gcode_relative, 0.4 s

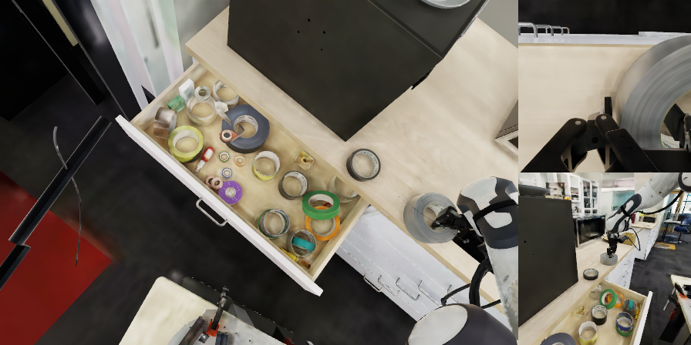R 595 -305 19, -2 1 -100, 21 98 1, 50. Camera 252 233 811, 29 -1 -96, 45 -88 15

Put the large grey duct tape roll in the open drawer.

G91 G1 X-0.1 Y0.2 Z0.6 A0.1 B0.1 C0.0 S0.0
